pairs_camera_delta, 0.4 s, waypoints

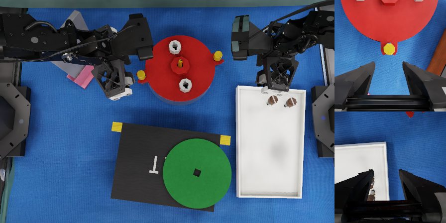R 216 -92 699, -15 23 96, 11 -96 25, 38. L -87 -93 690, 37 10 92, 25 95 -21, 41. Camera 792, -2 -21 -98

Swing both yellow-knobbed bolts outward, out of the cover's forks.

R: position x=-62 y=-61 z=-22 rotation rx=+1.2 ry=-15.2 rz=-15.6 grip=+1 | L: position x=+4 y=-1 z=-3 rotation rx=+0.1 ry=+0.6 rz=-0.5
